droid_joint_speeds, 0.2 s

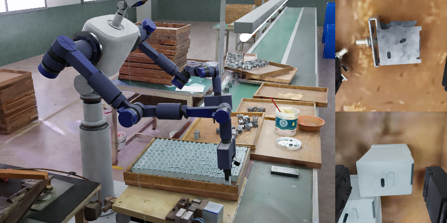R joints -13 92 82 -46 4 88 5, 760 -246 96, 10 0 -99, 3 -100 0, 37. L joints 16 69 -35 -91 -43 98 25, 572 322 102, 12 0 -99, -96 -25 -11, 51. Base. Head 0 58. Camera 1051 -1615 876, -35 87 -34, 93 38 0

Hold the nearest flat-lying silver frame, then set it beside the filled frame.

[0.01, 0.00, 0.02, 0.02, 0.02, -0.02, -0.06, 0.55, 0.06, 0.03, 0.01, 0.14, 0.04, -0.12, -0.05, 0.38, 0.000, 0.000, 0.00, 0.00, 0.00]
